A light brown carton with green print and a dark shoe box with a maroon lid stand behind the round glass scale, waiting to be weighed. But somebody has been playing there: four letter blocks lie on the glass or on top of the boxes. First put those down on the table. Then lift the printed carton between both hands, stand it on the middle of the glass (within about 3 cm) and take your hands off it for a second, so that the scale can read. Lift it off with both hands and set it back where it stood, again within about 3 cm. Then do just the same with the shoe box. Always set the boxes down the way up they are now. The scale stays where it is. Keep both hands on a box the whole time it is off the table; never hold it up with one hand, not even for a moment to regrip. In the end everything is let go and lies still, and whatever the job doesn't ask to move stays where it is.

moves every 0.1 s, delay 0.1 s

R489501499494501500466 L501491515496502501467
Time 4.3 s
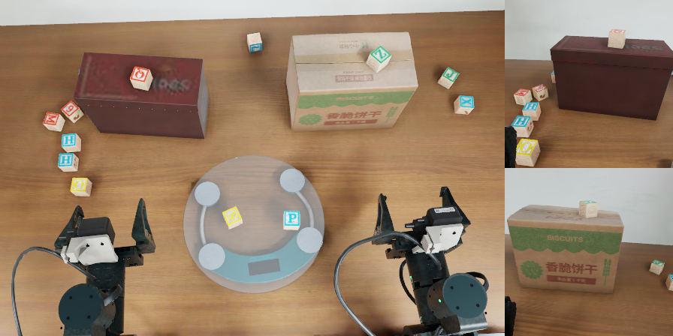C569 R570679305490506599599497510096 L449680298489511599599498511096

R478502497488502501466 L502481529492504501467
R468503496480506501483 L504479549481507502484
R470497496478513502500 L507469562479510503500
R470501498476518502500 L509465573478513503500
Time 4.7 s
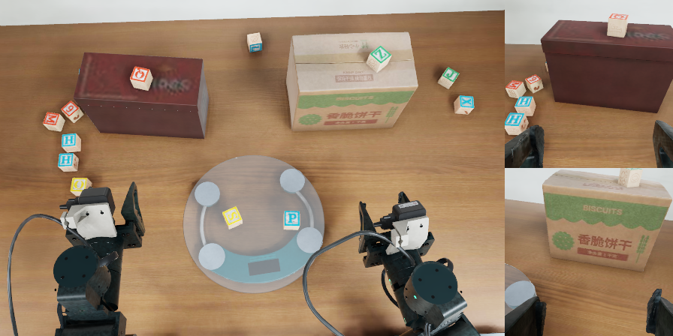C569 R556686302480528594597495522062 L449679308492529595600499509064

R470501500476521504500 L510466576478514503500
R464502501476521507500 L511468579477515503500
R456503501475519510500 L512469580477515504500
R452508501474518511500 L512475577479516504500
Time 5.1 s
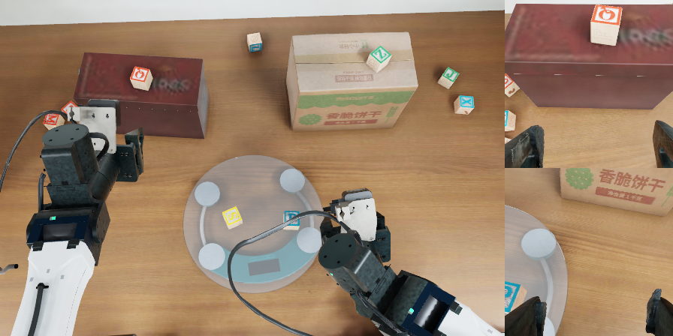C569 R544693299496563578598488514062 L450675332502563578600500497064

R450513500473516512500 L512483572480515503500
R454518500473513512500 L512494554485514502500
R459523499473511510500 L511501540490512502500
R471520499478509509500 L510499521496509501500
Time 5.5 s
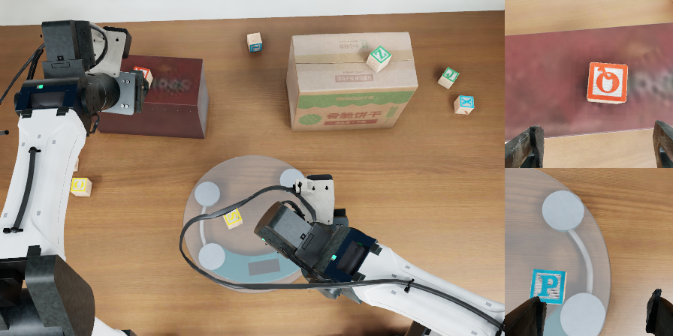C569 R531700299506584553600491503062 L451674353509583556599499486064

R480517501483507507500 L509493514501507501500
R488507501490505506500 L509490508503505500500
R492500502496503505500 L509490507503504500500
R494495504499503504500 L509492506503504500500
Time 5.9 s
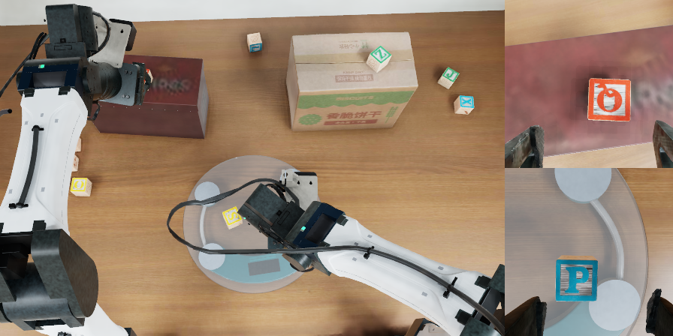C569 R526707297505593536600495500062 L451675355510585552598499483064

R496494505501503503500 L508492506503504500500
R496494506501503503500 L506494505502503500500
R496494506502503503500 L504497504
R497495505501502502500 L502500502
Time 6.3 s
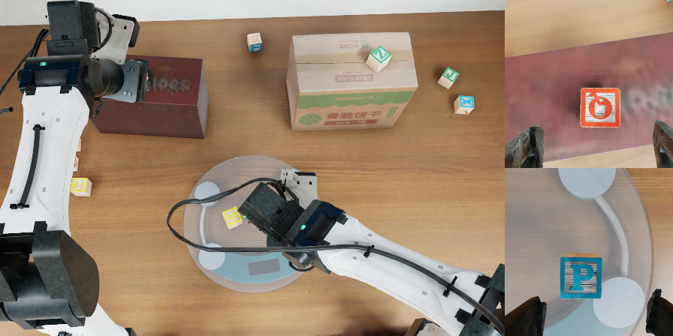C569 R525707298504594535600496499062 L453673357511583554598500480064

R498497503 L501502501
R499498502
hold
hold
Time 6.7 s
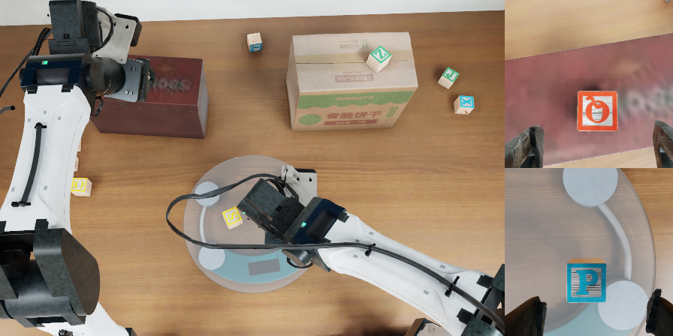C569 R525706299503593536600498497062 L453673357512583554598500479064

hold
R500511502 L501510503
R500522504 L502521507500501500500
R501530504500498499500 L503530508
R506536500498497497500 L503540503496502500500
R508527497498497497500 L503534498495502500500
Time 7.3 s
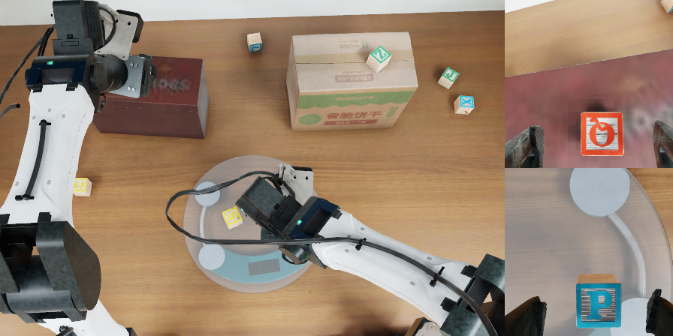C569 R523711302501593538600501496062 L454676361512581557598501479064

R507516495498497497500 L502523495496502500500
R506508494499497498500 L501513495
R504507495499498498500 L501510495
R504507495499498498500 L501511495
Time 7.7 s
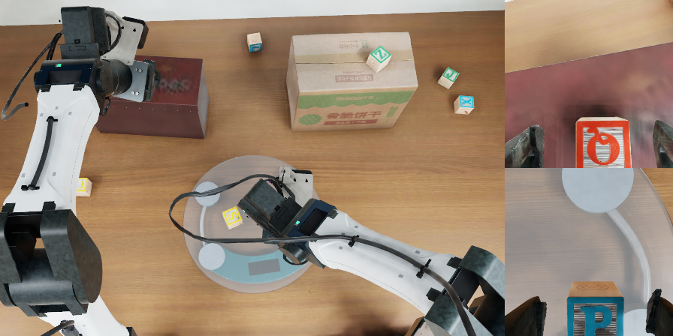C569 R524714302502593537600500496062 L454680361513582556597501477064

R504506495499498498500 L500511495
R504505496 L500508495
R502503498 L500504497
R500501499500499500460 L500501499499500499460
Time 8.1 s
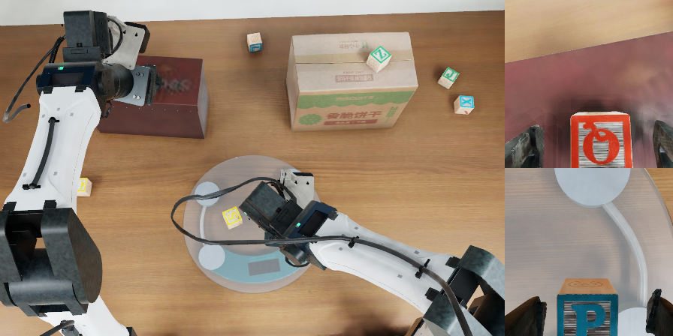C569 R525716301503593536600498498062 L454683360513583554597500477064

R499500500500499500460 L500500500500499500460
R500500499500500500460 L500499500500499500460
R500500499500500500471 L499500500500499500472
R500500500500500500471 L499500500500499500472
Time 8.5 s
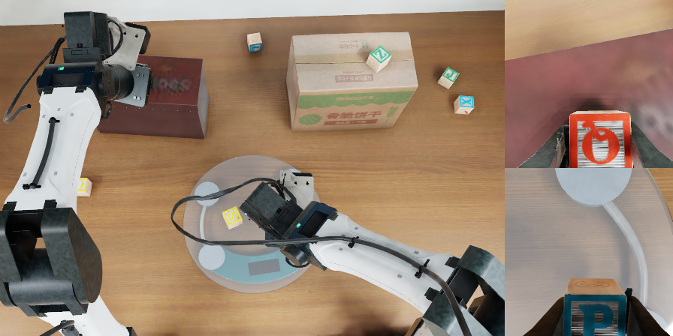C569 R525716301503593536600498498029 L454683360513583554597500476029

R501500500500500500471 L499500500500499500472
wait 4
R498479503501503502490 L500480501501500500490
R496459507503506504490 L500461503503500500490
R507449524504509505490 L506451483504501500490
R515445543507512508490 L511448464506501500490
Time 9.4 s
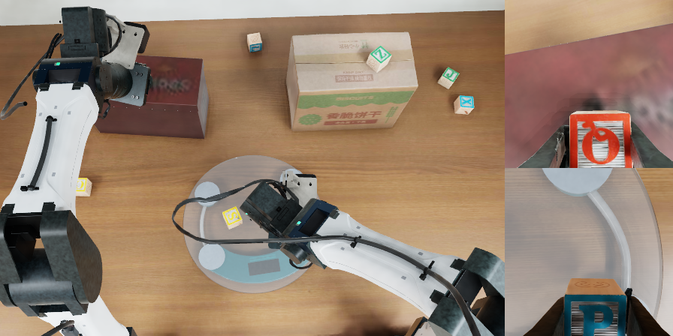C569 R527710301505594534600496496029 L455678359513584552597499476029

R535468556505515505490 L517471443505502500490
R544491560503513502490 L519493436505501500490
R544516554501512500490 L516527443503501501490
R540532547499511499490 L513550451500501501490
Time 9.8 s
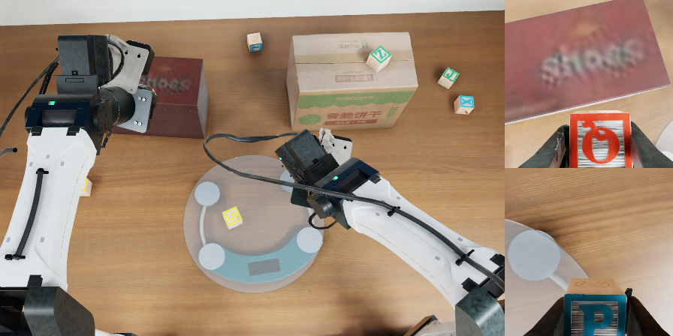C569 R539706317509593536597500477029 L461674342515581556596500473029

R526538527497508498490 L508566464498501501490
R516538511497506499490 L506571473498502500490
R506531502498503499490 L504570482498502500490
R503525499 L503570486497503500490
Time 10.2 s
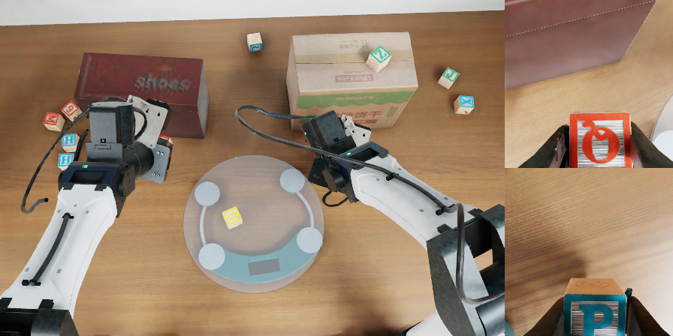C569 R548719326513593534595498468029 L464699330516581557596501471029

R501514500 L503559491496503501490
R501507501 L503548492495503501490
R501503502500502500525 L502530497498503500490
R500502502500502500525 L502522499
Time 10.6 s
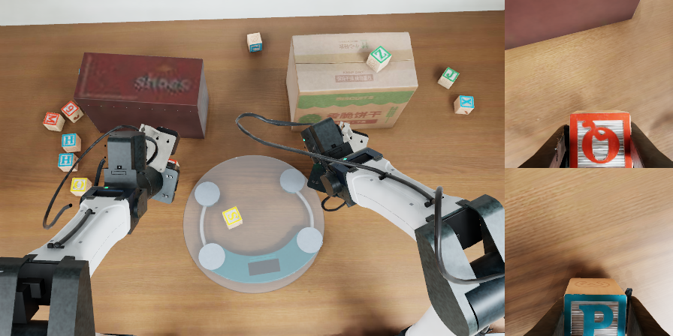C569 R548722326514593533595498468032 L464716328516582554596500471029

R500502502500502500521 L502514498
R500502502 L502507498
R498477506503501501500 L502502499
R495451510506499503500
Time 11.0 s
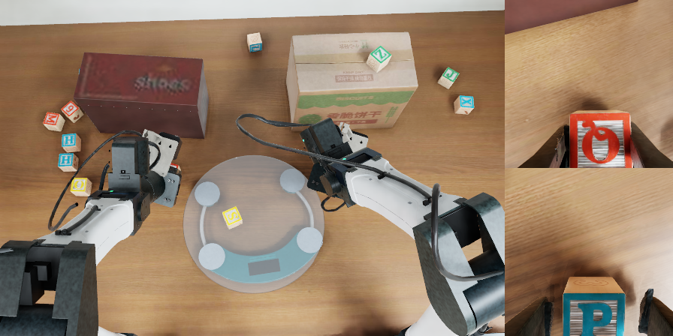C569 R549723325514594532594497467053 L464719327517583553596500471029

R493424511510491504508
R491404513516483506508
R494399511517476505505 L501501500500502500526
R498402509515472503500 L501501500500501500526
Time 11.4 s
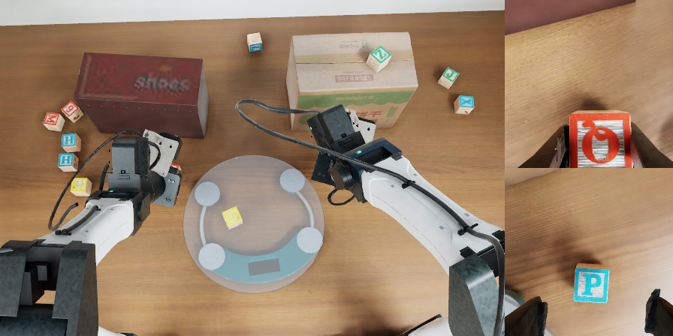C569 R548700326508591541597502477061 L465719327517583553595500469032

R503406515514469501500 L500500500500501500521
R506407520515466501500
R513421534515463500500 L499478503502500500500
R518434543514460500500 L498456506504500500500
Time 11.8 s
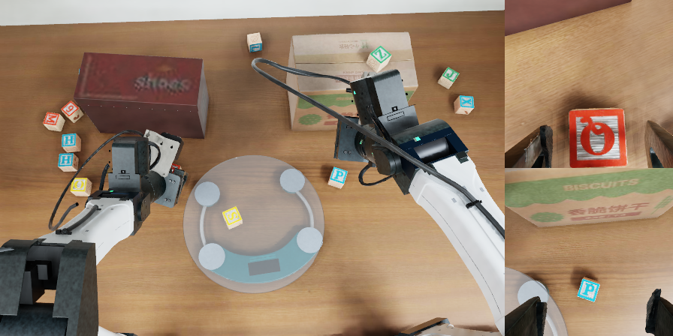C569 R552676332496586551600505500061 L465720327518583552595500468053

R523457554513460499500 L504433503505510502509
R524478561511459499500 L511415505507521504509
R518499561511458500500 L529429488505529505500
R512506560513458501500 L546448475504534505500
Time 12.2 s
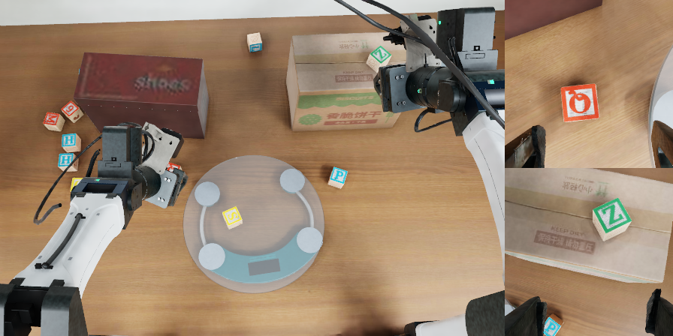C569 R567666354477580556594504533061 L467703321523587543589500454062

R497511543513463502500 L557469462501536505500
R488512528513469503500 L558478460499536505500
R484501511510478503500 L550489466498534505500
R487493504507486503500 L544498473498532505500
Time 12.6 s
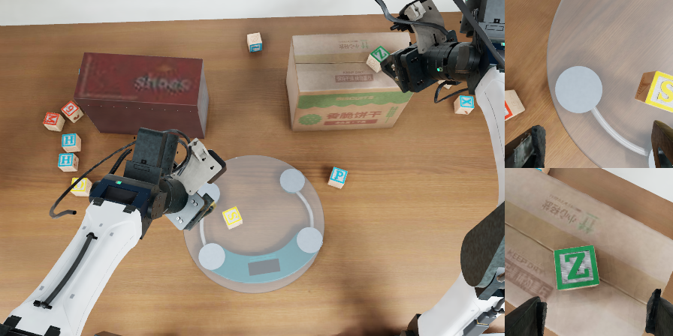C569 R569674365462576553583502556061 L484700307531591527567499426062

R492492500504492502500 L530507484499525504500
R495493501503495502500 L520515491498520503500
R497493501503496502500 L510508499500512502500
R497494501503497502500 L507501502502507500500
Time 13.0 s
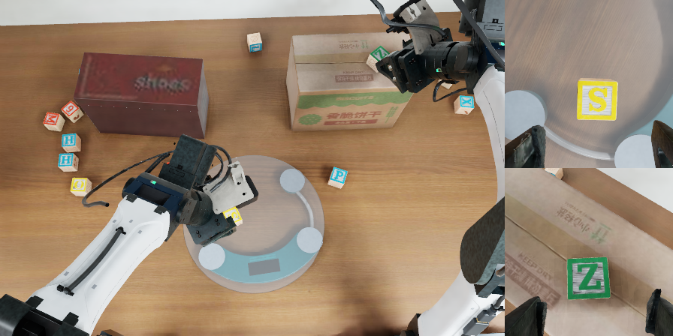C569 R567674365457574552578501562061 L493704300532594514546497411062

R498494501502497501500 L505494504503503499500
R498496501 L504494503502502499500
R499496501 L504494503
R500498500 L504494503
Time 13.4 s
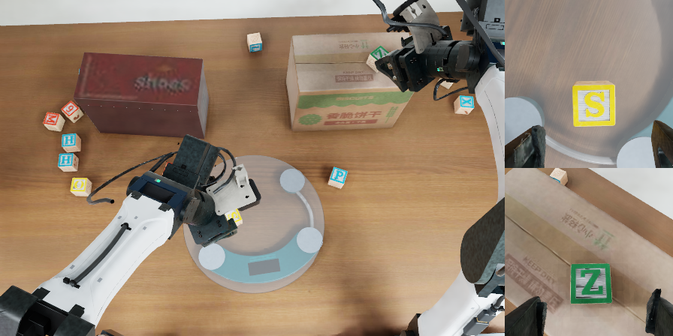C569 R566672366455572553577501564061 L493705300532594513542498409062

L504494503
L503494503
L502495503
L500497501
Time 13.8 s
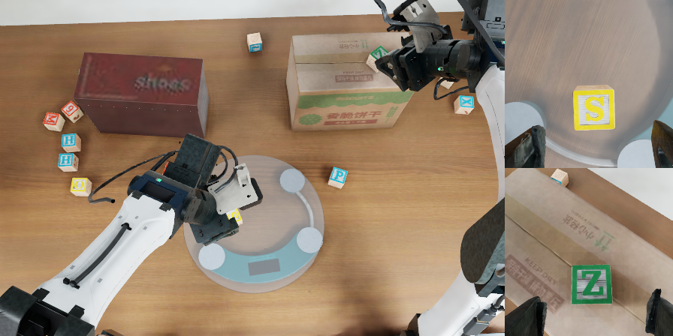C569 R566672366455572553576501565061 L494704301532594514541499409062

hold
hold
hold
hold
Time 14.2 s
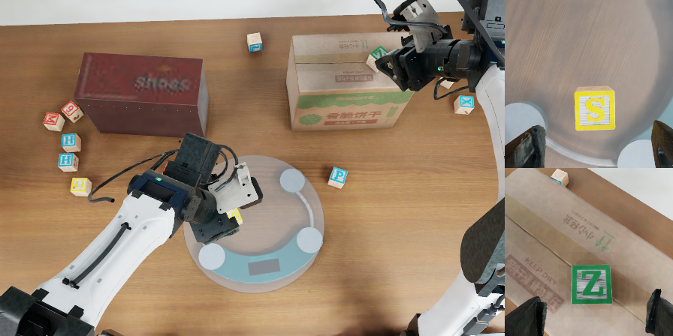C569 R566672366455572553576501565061 L494704301533594513541499409062

R498510504 L502511501
R495520507500499500500 L505522503
R493528509 L505532501
R491536505497498500500 L502541493495499502500
R493529501496498500500 L498532490495498502500
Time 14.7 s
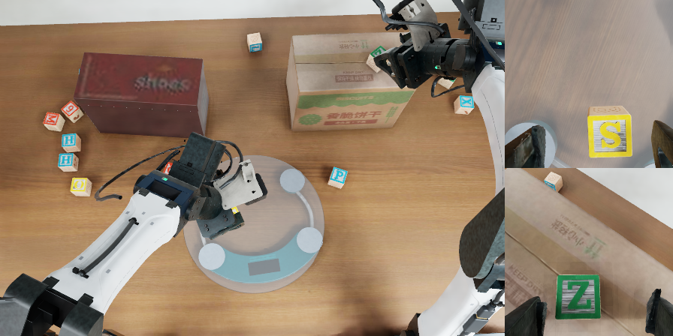C569 R566675369455570555576499565061 L497708304535592517540502408062

R493519497497498500500 L496520490496498502500
R493510496 L496513491496497502500
R493508496 L496511492497497501500
R493507496 L496511493497498501500
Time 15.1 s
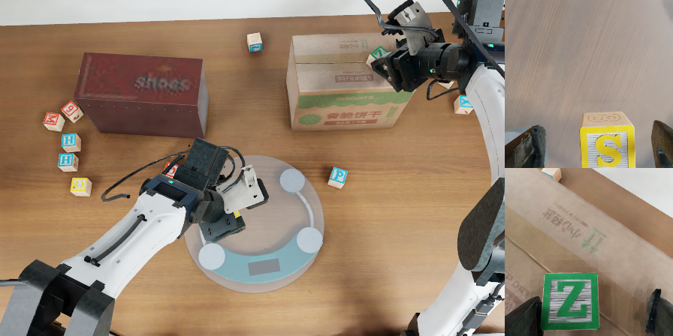C569 R566679370455572553576500565061 L497711304534593516540501408062

R493507496 L496511493497498502500
R493505496 L496508494497498502500
R495502498 L497506496
R497500498500499500460 L498504498499499501460
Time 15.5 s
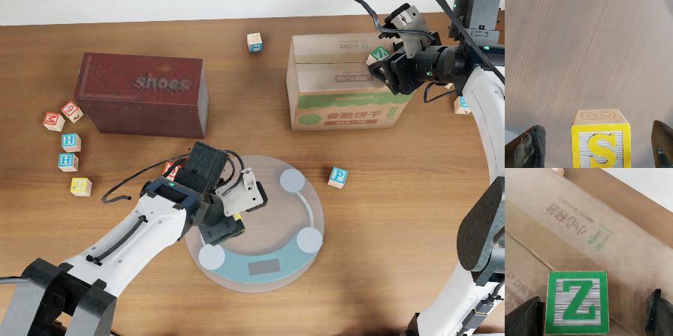C569 R565681369454572552576501565061 L497713302534593514541499409062

R497500498500500500460 L498503499500499501460
R501501499500501499460 L499501500500500501460
R504501499500501499471 L499501500500500501472
R504500499500501499471 L499501500500500501472
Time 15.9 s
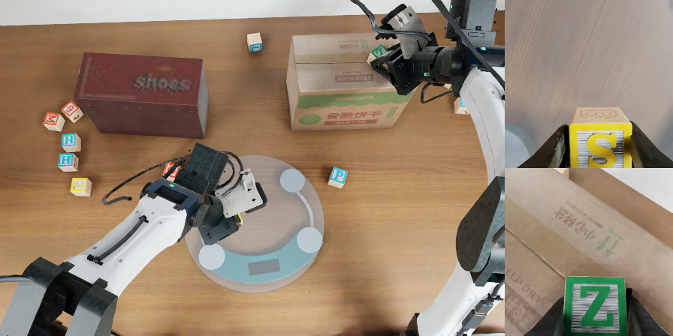C569 R564681369452571552575502567029 L496714302533593514542499409030

R504500499500501499471 L499501500500500500472
R503499499
R503499499
R503499499
R502499499
R502499499
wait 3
R501477500502501499490 L500479504502497499490
R502454501503502499490 L501458508504495498490
R511447480505503499490 L479448516505489498490
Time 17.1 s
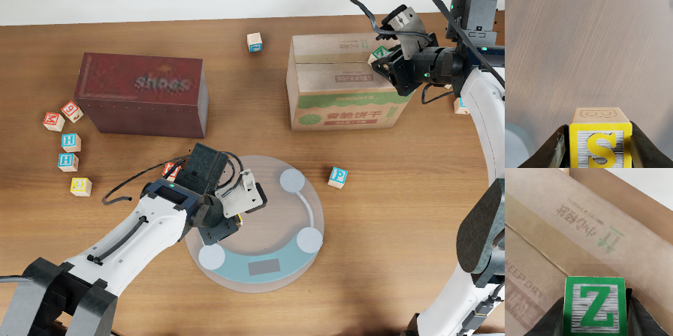C569 R565680366455575548576503565029 L495713299530595510543496410030

R519445463508503500490 L460443529509485496490
R523472444507502501490 L437465528507482496490
R526500439507502501490 L428488521505484497490
R519534448504500502490 L432510516503486498490
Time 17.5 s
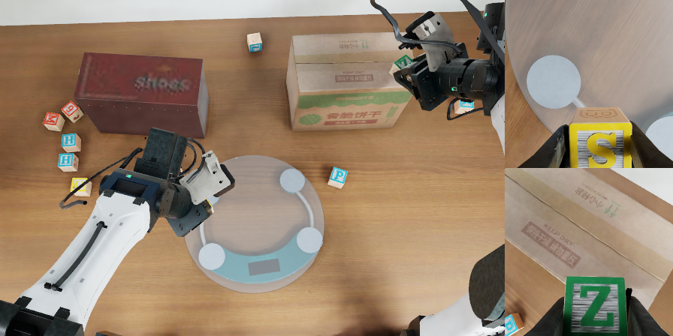C569 R571670353459573554579499561029 L479704306528594519560498420030

R514553456503499503490 L438525512502488498490
R508566470502499504490 L461531510502491498490
R504573477501499504490 L480533504500494498490
R500572486500499504490 L496525500500498497490
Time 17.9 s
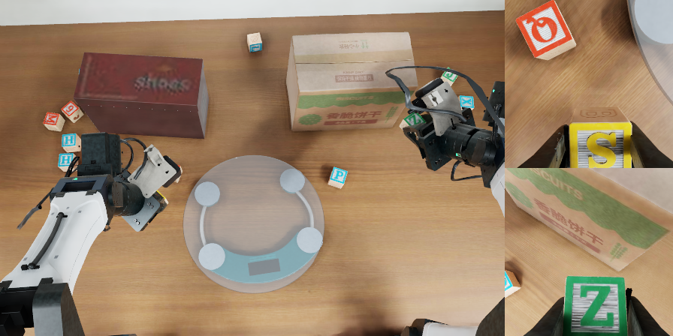C569 R578691337462573557581497559029 L459714310523594525574500433030

R499571491499499504490 L500518501
R498561497498499505490 L500508502501500497490
R497551498498499505490 L501501503502500497490
R497533501500499505490 L501497503502501498526
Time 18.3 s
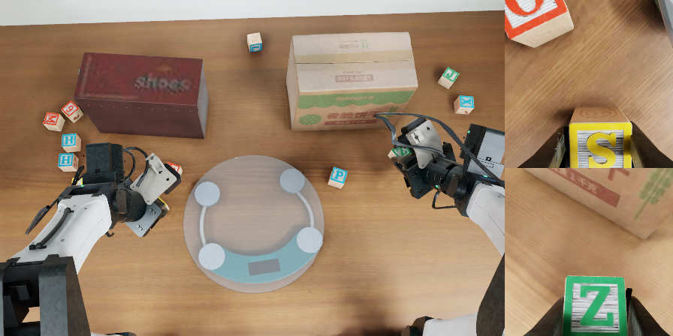C569 R579714333463573557582497558029 L459721309523594525575499434030

R497524502500499505490 L502497502501501498526
R497514503500499505490 L501496502501501498521
R496506503500498504490 L501496503
R496502504501498504490 L500475506504501498500
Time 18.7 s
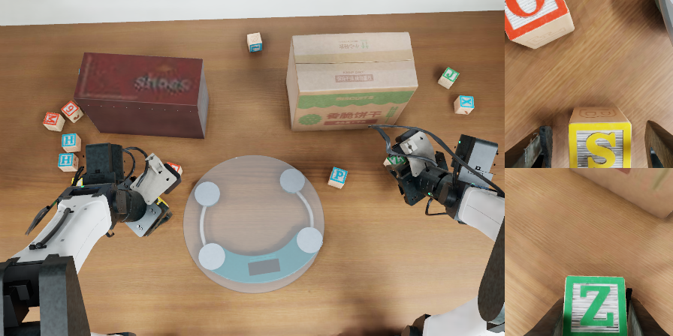C569 R579721333463573557582498557029 L459721309524594525575499434054

R496500504501498504490 L499454510506501499500
R496500504501498504490 L507437514518510501515
R496500504501498504490 L516428519530519503515
R497499505502499503525 L537445521534525505507
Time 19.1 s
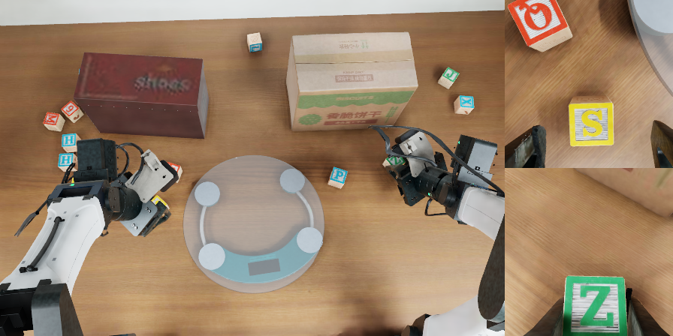C569 R578722333461573556582499558029 L459710309525592530572502431065

R499497505502499502525 L557465525534528506500
R500498504501500502521 L570487524530527506500
R501498503 L570499520525524507500
R503476506503501500500 L569500522525522508500
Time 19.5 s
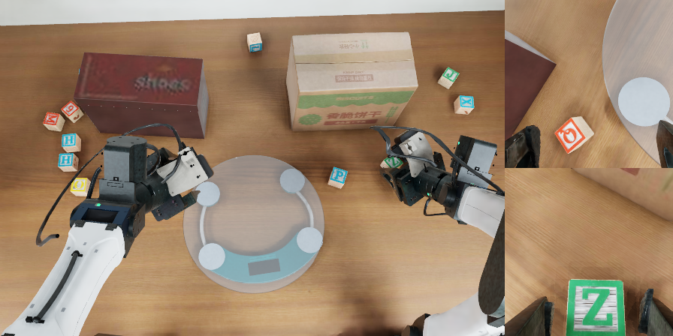C569 R578722333459572556581500559053 L478698319535575556548537421068

R505454509505501500500 L567503523525521509500
R505447508500508510500 L568498527528521509500
R505448509497515519500 L569494530530520508500
R503460504490520529500 L563495533530521508500
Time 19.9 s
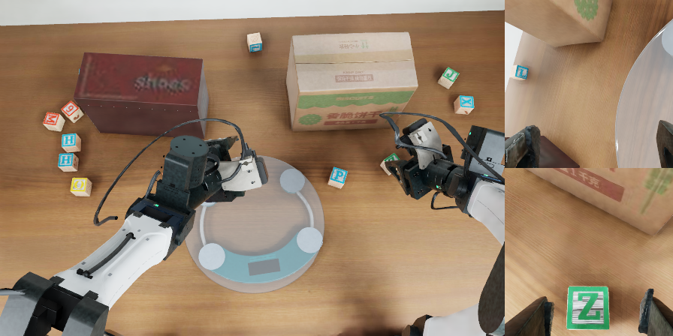C569 R579713334457571556583506556053 L502698328549556567526564427068

R501466500485523534500 L559494537530521508500
R503468502484524536514 L541496536526518507500
R504470505483525537514 L529498531521517507500
R508475507482525538507 L517495519514512504500
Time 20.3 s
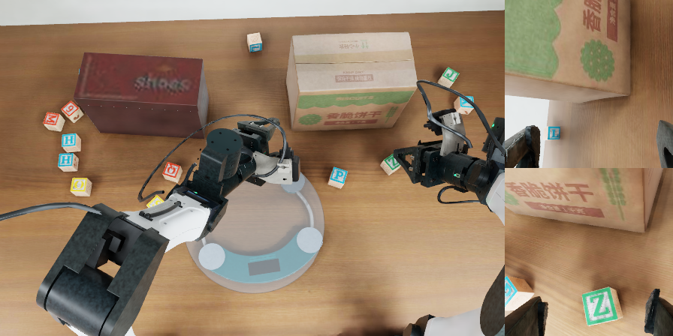C569 R580704334448565556586541532063 L518701339559541569507583445068

R511481509480524539500 L511489511510507502500
R513486511480524540500 L506486507507503500500
R512488513480524539500 L505486508505502499500
R509491515480524539500 L504487508504501499500
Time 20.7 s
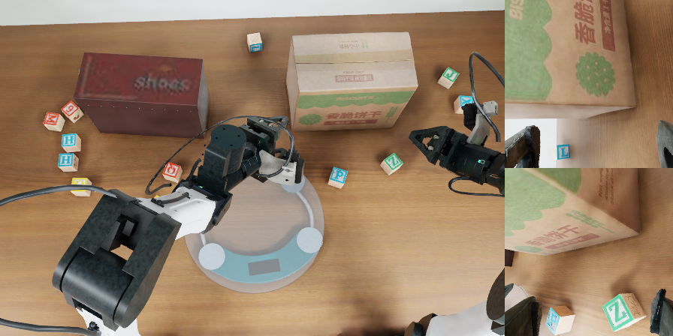C569 R586699338441553560565576496066 L521703341564538567500587450068

R506493516479524540500 L504487508504500498500
R501500514477523540500 L502491506
R497505512475522541500 L501495504
R495508508477519535500 L500498502
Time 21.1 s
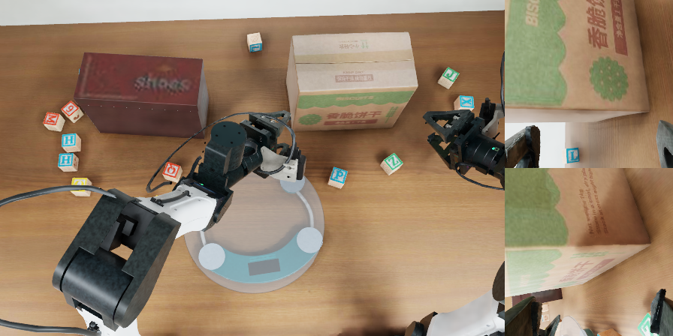C569 R589696346439541568532591474066 L522700343564535568501588453068

R492512503477515531500 L500499502
R492511499482510521500
R493510497488506513500
R493508496493502507500
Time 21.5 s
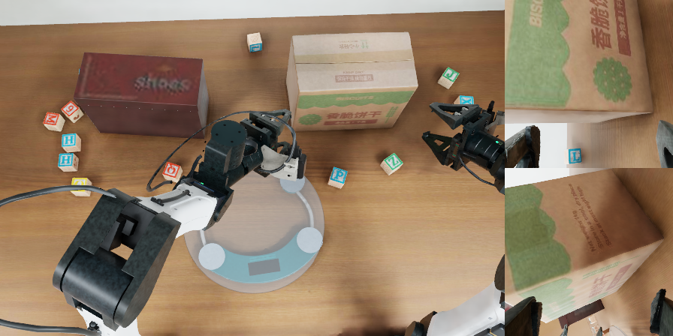C569 R589697348439537570507590458067 L522700343565535568501589454068

R493508496495501504500
R493508496496500503500
R493508496497500502500
R494506497
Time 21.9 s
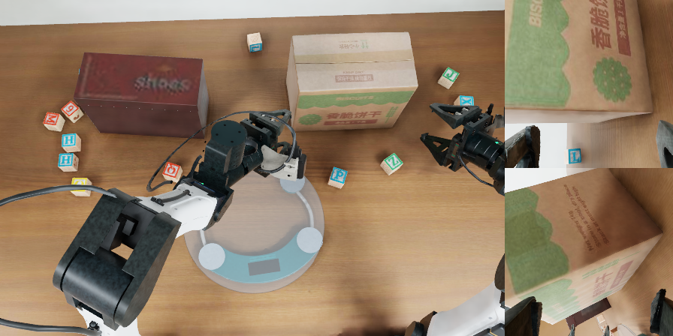C569 R589697348439537570502589455067 L522700343565535568501589454068

R495504498
R498502499
hold
hold
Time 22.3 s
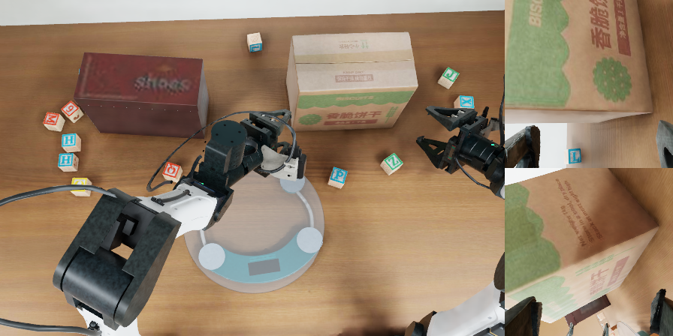C569 R588698347438537569501588453067 L522700343564535568501589454068

hold
R500508517498501499500 L499501516499500500500
R501515534496501499500 L498503532498500501500
R501512546496502499500 L498504541
R504502550 L500504538
R504494547501503498500 L504503533500504501500
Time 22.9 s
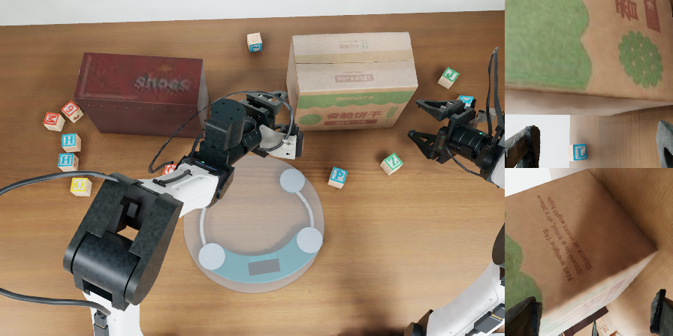C569 R586704356437540566502586449067 L520700355562536570503588452068

R504494545501503499500 L505503530500505501500
R503496538 L506503525500505501500
R501496533 L506503521500505501500
R497495519 L512503509500504501500
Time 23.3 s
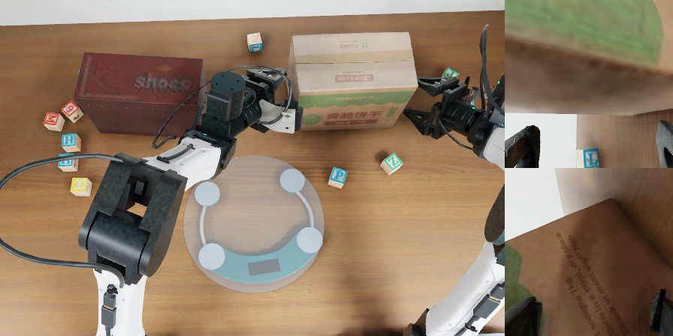C569 R585705369437541566501586449067 L520700368562536570503588452068

R494493508 L517503500500504501500
R488490502501499500500 L523502491500506501500
R484490498500497502500 L529502486499508500500
R471485495502492504500 L543499475499514499500
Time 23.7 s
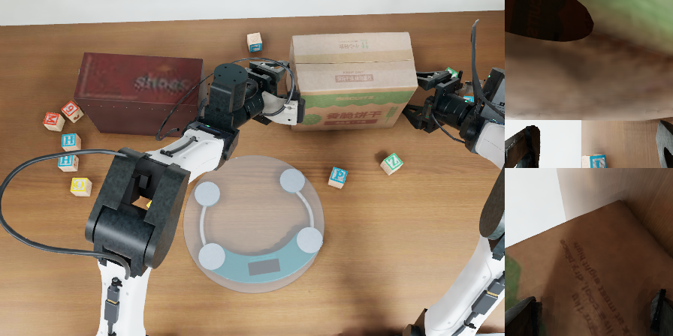C569 R582705371437540566501586449067 L523700370563535569503588453068

R457481490502487507500 L552497468499518497500
R442478485503481509500 L565493457499524496500
R429474480503476512500 L579490446499530494500
R422465477505472513500 L586479442501533492500
